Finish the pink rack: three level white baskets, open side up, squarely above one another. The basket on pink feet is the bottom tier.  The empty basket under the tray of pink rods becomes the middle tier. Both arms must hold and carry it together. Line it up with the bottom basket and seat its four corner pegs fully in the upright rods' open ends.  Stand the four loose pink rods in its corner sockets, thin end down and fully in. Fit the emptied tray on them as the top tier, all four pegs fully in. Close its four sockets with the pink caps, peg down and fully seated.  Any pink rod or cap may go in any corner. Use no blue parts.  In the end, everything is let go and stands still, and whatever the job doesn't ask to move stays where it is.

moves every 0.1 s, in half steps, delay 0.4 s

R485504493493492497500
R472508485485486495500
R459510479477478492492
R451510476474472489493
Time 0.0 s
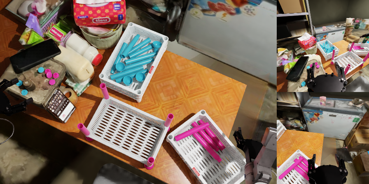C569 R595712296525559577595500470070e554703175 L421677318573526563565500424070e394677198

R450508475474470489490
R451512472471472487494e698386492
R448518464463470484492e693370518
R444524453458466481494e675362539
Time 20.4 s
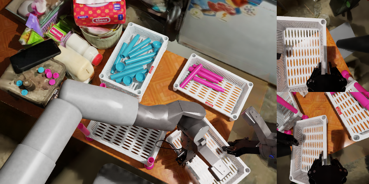C569 R584745288446583514574538556026e609645213 L546744273507593465423483439026e465652301

R500500500500500500488 L499502497500500500485
R500500500500500500488 L499502497500500500485
R499500502500500500488
R499486502 L499488497
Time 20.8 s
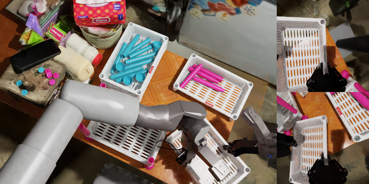C569 R583745289447583514574538555013e609645212 L546744273506593465422482440015e466652301

R499474502 L499476497
R501466503 L500470500
R501474503 L500476500
R500486504 L500488500
R500494504
R501496503
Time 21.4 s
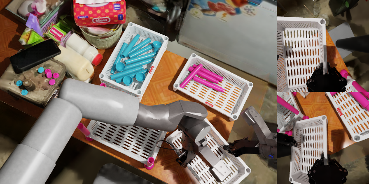C569 R583743288447583514574538555013e610644212 L546741273506593465422482440015e465651301

R501496503
R501496503
R501496503
R500496504
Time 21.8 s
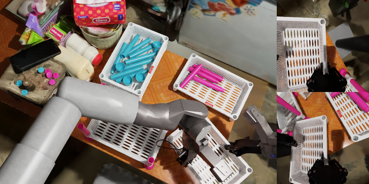C569 R583741288447583514574538555013e610643211 L546739273506593465422483440015e465649302

R499498502
R499498502
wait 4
R499486502 L498488499
R498474499 L499476497
R498468499 L497470497
R498478499 L499480497
R498478499 L499480497
R499474497 L498476495
R498468499 L497470497
R498468499 L497470497
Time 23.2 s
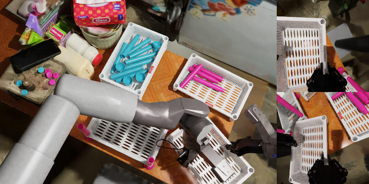C569 R583736288447583514574538555013e611641209 L546735272506593465422482440015e464647303

R499468497 L497470497e498470504
R499468497 L498470495e500468504
R498468499 L498472499
R496470498 L497472497
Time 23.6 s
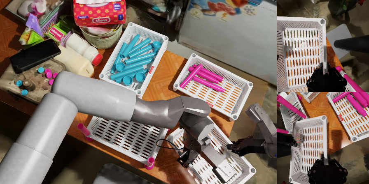C569 R582731288447583514574538555013e612638207 L546730272506593465422482440015e463644303

R497468497 L497472497
R499470497 L497472497
R499470497 L497472497
R497468497 L497470497
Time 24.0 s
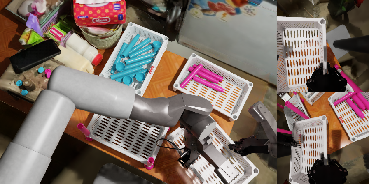C569 R582726287447583514574538555013e613636205 L545724271506593465422482440015e463639304

R497468497 L497470497e499468502
R498468499e502500486 L497470497e500464500
R498470499e501502487 L498474499
R496470498 L496474498
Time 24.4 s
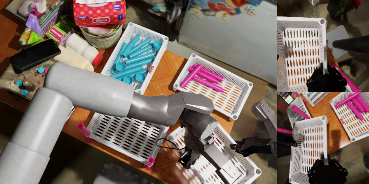C569 R581720286447583514574538555013e613634202 L545719270506593465422482440015e462636305

R495472496 L495472498
R496468498 L495470498
R495468498 L495472498
R496470498 L495474498e496468498
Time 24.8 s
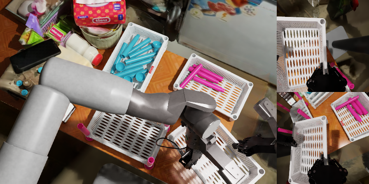C569 R581714286447584514574538555013e614633200 L544713269506593464422482440015e461631305

R494472499 L495474498e495466498
R490470502502498501490 L490474502
R488470501 L489474500502500501490
R488470501 L487472499
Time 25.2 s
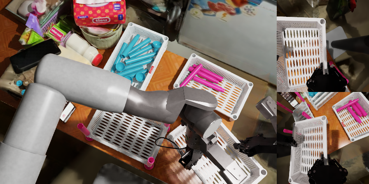C569 R580708285447583514574538555013e614631198 L543707269506593464422482440015e460627305

R488474501 L490476498501498498490
R486476502500498500490 L487478501
R482478505 L484478502500498500490e484468497
R480476506500496500490 L481478503e484464497
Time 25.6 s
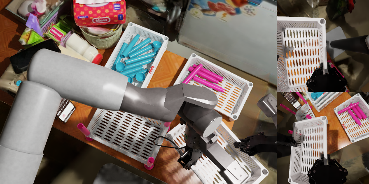C569 R578703285447583514574538556013e614630197 L542701269506593465423482439015e459622305

R479476508 L481480504502498501490
R482482507 L483484503
R479486508500496500490 L481488504502498501490
R476486509 L479488504502496501490
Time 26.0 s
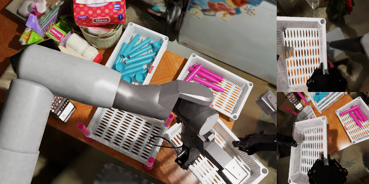C569 R575698285446583513573538557013e614628198 L539697268507593464424482438015e455618305

R474486510500494500490 L476488505
R474486510 L476488505500496500490e473476497
R476488509 L479490504e477476497
R475492511500496500490e494482519 L479496508503498499490
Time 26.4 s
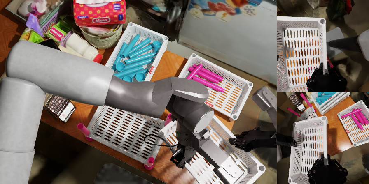C569 R572695287446583512572538558013e613627200 L536693269508593465425482437015e451615305

R473496512e492480523 L477498507502496501490
R473496512500494500490 L473498506
R473496512 L475496506500496500490
R476496509500496500490 L478498505
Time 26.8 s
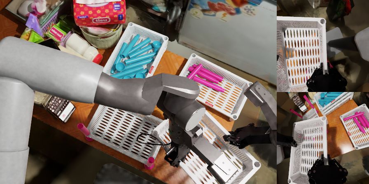C569 R567692288446583511570538560013e613626202 L531691270509593465426482435015e447612305

R475498511500496500490 L478500505500496500490e476486496
R471500511500494500490 L475502506e476484496
R470500513 L472502509502496501490
R470502513498496499490 L473502507
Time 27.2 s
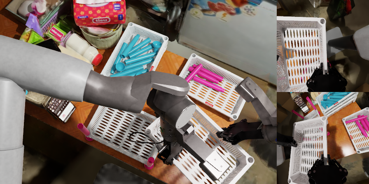C569 R562691291445583510569538562013e612623206 L527690271510593466428483433015e441611306

R474502510497496501490 L475502506500496500490
R474502510499496502490 L477504507
R473502512500496500490 L475504506500496500490
R470502513500494500490e489488526 L473504507
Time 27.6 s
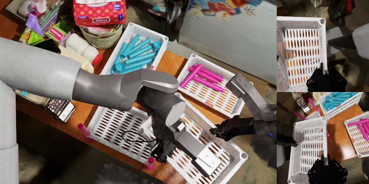C569 R557691293446583508567537564013e610623210 L523690272511593466430483431015e436609305

R470502513e486486527 L473502507502496501490
R475500511 L477502507
R476502509500496500490 L479502508502496501490
R475502511500494500490 L477502507
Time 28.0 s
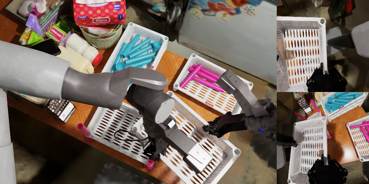C569 R552691295445583507565538566013e609623214 L518690274512593466432483429015e431609305

R472502514 L474504508500496500490e475490491
R470502513498496499490 L472504509499496502490e474490490
R474502510 L474502508
R474502510500496500490 L477502507502496501490
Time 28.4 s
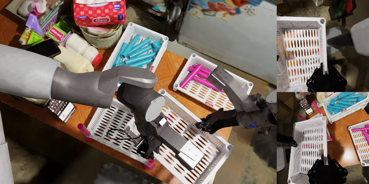C569 R547690297445583505563538568013e607621219 L514689275513593467434483427015e426609304

R473502512499494502490 L477504507502494501490
R472504514499494502490e481488529 L474504508
R472504514500494500490e480488526 L474504508500496500490
R476502509 L479502508
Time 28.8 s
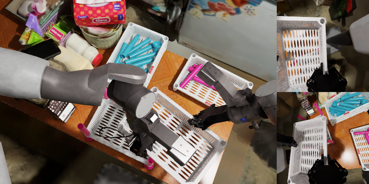C569 R542690300445584504562537569013e604621223 L509689276513593466436482426015e421608303

R476502509500496500490 L480502506500496500490
R473502512498494499490 L477502507502494501490
R470502513498494499490 L475504506502494501490
R472504514500494500490 L475504506500494500490
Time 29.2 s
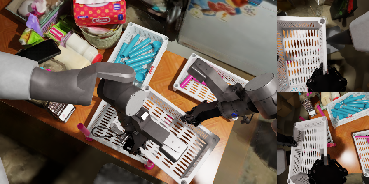C569 R536691302445583502559538571013e601620228 L505690278514593467438482423015e416609302

R477504512 L480504506
R475502511500494500490 L480502506502494501490e479492488
R473502512500492500490 L479502508502494501490e480492487
R472502514500492500490 L477502507502494501490
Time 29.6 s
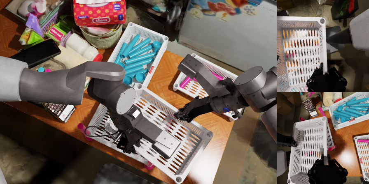C569 R531691305445584500557538573013e598619232 L501690279516593468441483421015e411609300

R473504512498494499490 L477504507500494500490
R476504509497494501490 L480504506499494502490
R475504511499494502490 L480504506499494502490
R473504512500494500490 L478504505502494501490
